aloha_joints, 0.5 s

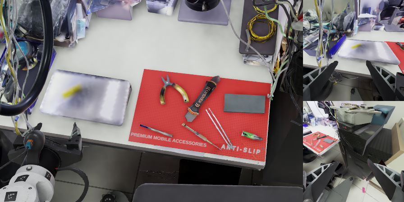R joints -123 -79 152 -121 -1 27 81, 262 -398 146, 75 31 -58, 40 -92 2, 82. L joints 128 -89 -113 -123 -5 26 -17, 350 332 50, 86 6 -51, 5 -100 -4, 82. Camera 26 12 856, 43 12 -89, 7 -99 -10
[2.241, -1.546, -1.970, -2.142, -0.085, 0.451, -0.301, 1.00, -2.154, -1.377, 2.651, -2.119, -0.019, 0.470, 1.413, 1.00]

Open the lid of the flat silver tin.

[2.282, -1.597, -1.745, -2.158, -0.120, 0.419, 0.042, 1.00, -2.154, -1.377, 2.651, -2.119, -0.019, 0.470, 1.413, 1.00]
